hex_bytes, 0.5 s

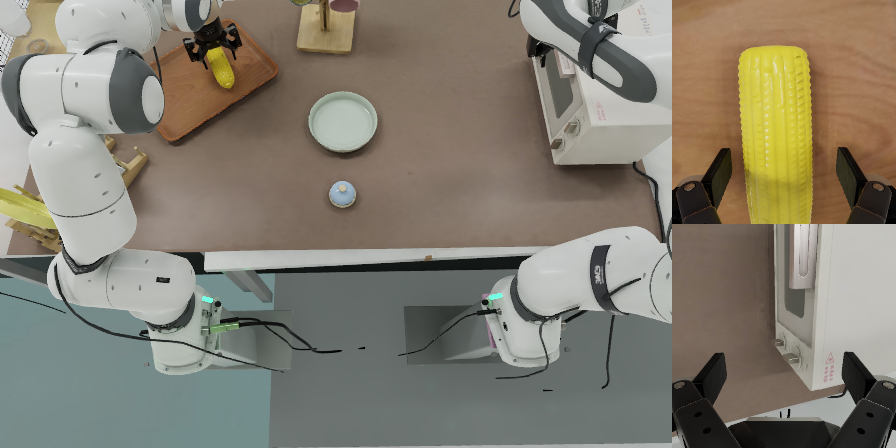R 458 710 619, 34 94 0, 94 -34 1, 88. L -341 963 843, 0 100 0, 93 0 37, 79. Camera 994, -2 94 35, 100 2 0

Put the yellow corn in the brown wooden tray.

8008008008008008000167F58016AA7FD8087FE163
